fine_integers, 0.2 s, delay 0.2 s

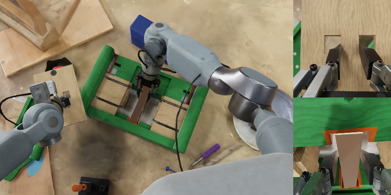R 421 7 87, -39 26 -88, -56 -83 1, 34. L 441 296 216, 47 5 -88, 11 -99 0, 26. Camera 109 56 1221, 26 -5 -96, -20 -98 0
42062,695,8740,-27937,8659,6969,3400,44122,29650,21642,-30148,-1611,-7611,2595

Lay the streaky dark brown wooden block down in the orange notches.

42002,609,8548,-28039,8726,6945,5186,44131,29645,21635,-30172,-1598,-7603,1446
